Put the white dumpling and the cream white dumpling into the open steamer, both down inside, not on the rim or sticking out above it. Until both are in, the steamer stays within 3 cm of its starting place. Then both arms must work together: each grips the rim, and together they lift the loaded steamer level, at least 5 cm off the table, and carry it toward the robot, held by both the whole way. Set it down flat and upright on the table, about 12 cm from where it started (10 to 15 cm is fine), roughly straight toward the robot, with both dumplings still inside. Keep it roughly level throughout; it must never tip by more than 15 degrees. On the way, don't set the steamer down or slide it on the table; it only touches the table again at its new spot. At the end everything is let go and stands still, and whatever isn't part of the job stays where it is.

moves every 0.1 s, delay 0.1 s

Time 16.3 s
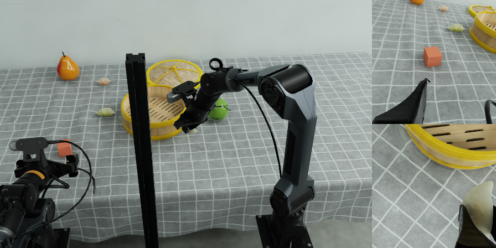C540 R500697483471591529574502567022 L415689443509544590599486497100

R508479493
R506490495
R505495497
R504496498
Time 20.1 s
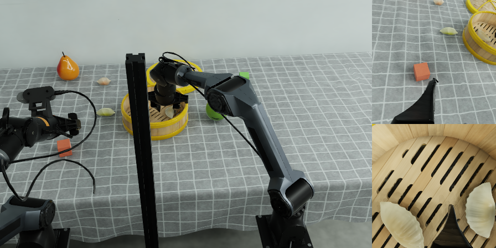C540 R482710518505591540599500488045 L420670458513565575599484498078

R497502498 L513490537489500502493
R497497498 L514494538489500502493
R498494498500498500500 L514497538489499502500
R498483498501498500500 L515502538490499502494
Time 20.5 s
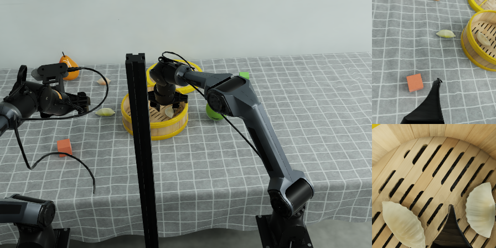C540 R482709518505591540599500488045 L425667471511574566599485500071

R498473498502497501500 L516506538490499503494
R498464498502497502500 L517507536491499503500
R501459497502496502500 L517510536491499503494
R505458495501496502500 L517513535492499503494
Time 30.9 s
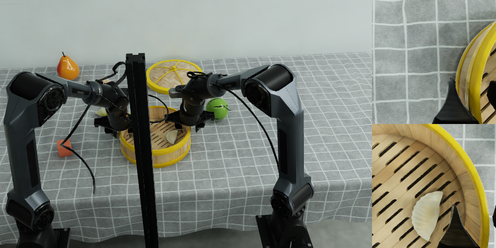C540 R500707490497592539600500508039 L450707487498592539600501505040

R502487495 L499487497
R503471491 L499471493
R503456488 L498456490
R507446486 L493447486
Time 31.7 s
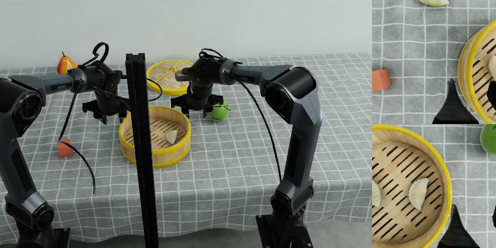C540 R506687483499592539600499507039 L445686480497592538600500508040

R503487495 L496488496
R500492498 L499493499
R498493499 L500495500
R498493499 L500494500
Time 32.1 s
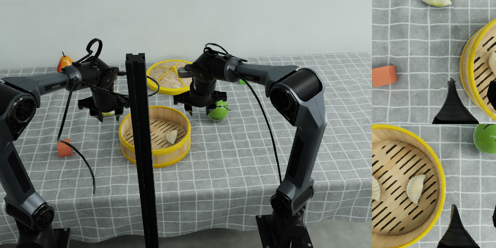C540 R507685483499592538600498507039 L444685479497593537600500507040

R498493499 L500495501
R498494499 L500496501
R499496500 L500497501
L501498500
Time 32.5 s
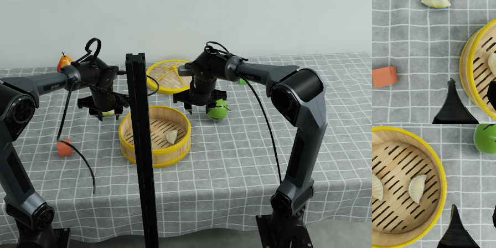C540 R506683482498592538600500507039 L444684479497592538600500506040

hold
hold
hold
hold
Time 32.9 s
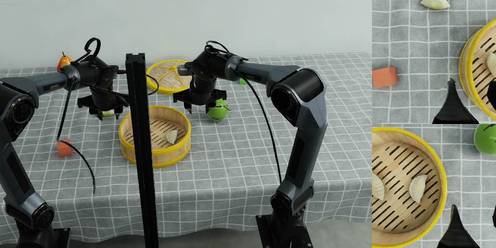C540 R506683482498592538600500507039 L444683480498592539600500506040

hold
hold
hold
hold
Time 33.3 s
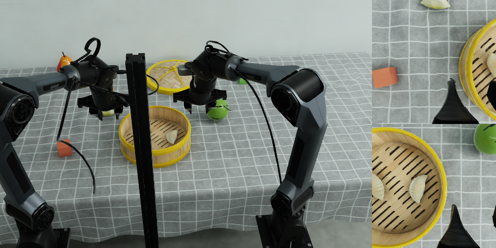C540 R506683483498592538600500507039 L444683480498592539600500506040

hold
hold
hold
hold
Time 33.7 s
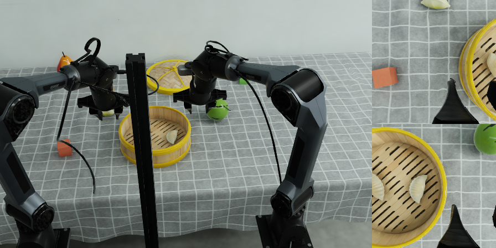C540 R506683483498592538600500507039 L444683480498592539600500506040

hold
hold
hold
hold
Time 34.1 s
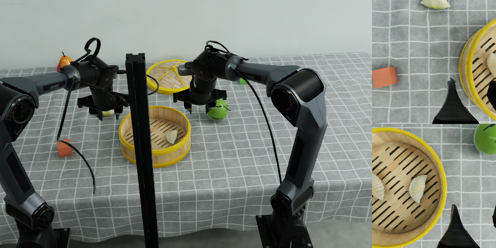C540 R506683483498592538600500507039 L444683480498592539600500506040

done
